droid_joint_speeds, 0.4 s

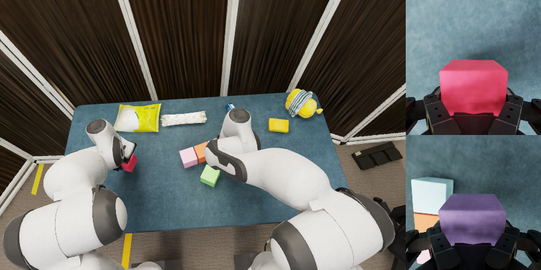R joints 13 1 2 -140 8 141 31, 462 -112 148, -1 8 -100, -92 -39 -2, 66. L joints 4 12 7 -136 -2 147 80, 499 348 93, 0 1 -100, -92 38 0, 66. Camera 67 -1 1129, 46 -2 -89, -8 -100 -2

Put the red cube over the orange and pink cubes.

[0.04, 0.29, 0.01, 0.39, -0.03, -0.08, 0.24, 0.37, 0.00, 0.00, 0.00, 0.00, 0.00, 0.00, 0.00, 0.38]
